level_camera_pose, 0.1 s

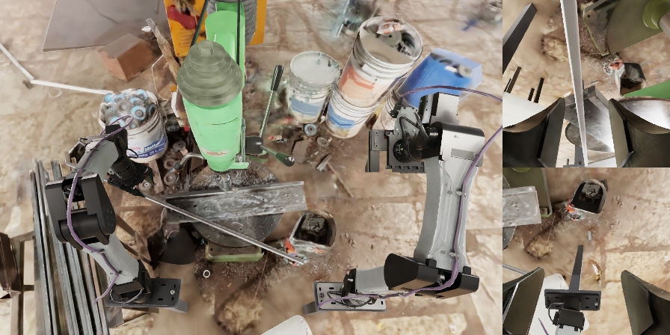R 363 615 369, -1 88 48, 100 2 -1, 87. L -340 857 420, 0 100 3, 40 -3 92, 49. Camera 933, 2 86 51, 100 -2 0
R591654342499588548600502499087 L415714355500600503540497592049

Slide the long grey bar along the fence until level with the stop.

L415715353501600499540500592048
